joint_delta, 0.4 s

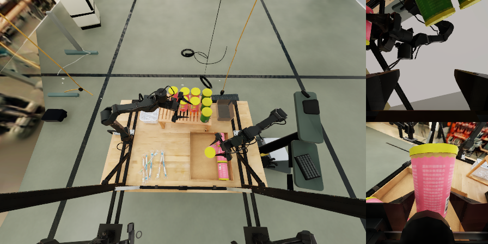R joints 30 45 28 -18 10 -4, -117 -204 166, -25 79 -55, 90 40 16, 68. L joints 21 92 75 8 33 30, 86 -32 348, -22 -97 -13, 87 -25 42, 79. Camera -287 -8 1014, 40 2 -91, 1 -100 -1

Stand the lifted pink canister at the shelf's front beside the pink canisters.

R500500500500500500490 L298722521702425555501
